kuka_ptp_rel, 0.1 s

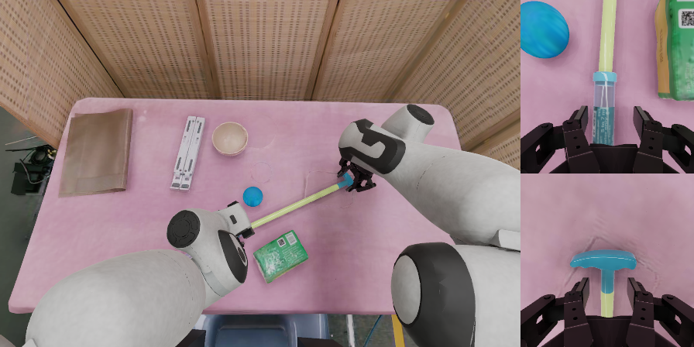R joints 1 33 -6 -111 21 133 -6, 575 -270 40, -14 22 -96, -87 -50 1, 44. L joints -22 12 -11 -153 -68 176 48, 378 66 48, 14 -22 -97, -85 -53 0, 52. Camera 243 -2 879, 37 1 -93, 6 -100 2

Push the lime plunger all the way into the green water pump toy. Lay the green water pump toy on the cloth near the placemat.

R: PTP_REL {A1 -0.04, A2 0.57, A3 0.21, A4 -0.01, A5 0.18, A6 0.62, A7 -0.12}
R: GRIP(39.9)
L: PTP_REL {A1 0.71, A2 1.41, A3 -0.96, A4 1.02, A5 -2.20, A6 0.61, A7 2.24}
L: GRIP(48.3)
